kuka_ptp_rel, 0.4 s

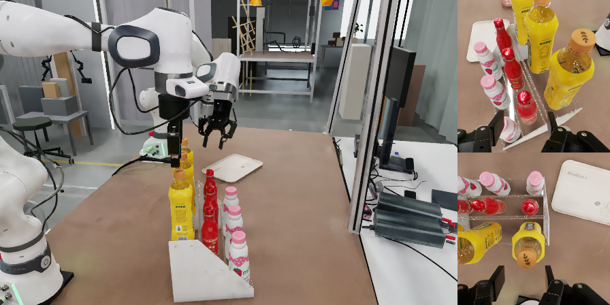R joints 8 -19 6 -117 1 95 -2, 426 -410 434, -3 -1 -100, 28 -96 0, 54. L joints -37 20 -14 -94 -33 135 67, 444 -100 353, -8 -61 -79, -99 12 1, 56. Camera 712 -1128 778, -18 90 -39, 98 20 0

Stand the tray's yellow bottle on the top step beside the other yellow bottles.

R: PTP_REL {A1 0.16, A2 -5.54, A3 -0.44, A4 -1.59, A5 0.24, A6 -3.92, A7 -0.34}
R: GRIP(54.6)
L: GRIP(55.3)
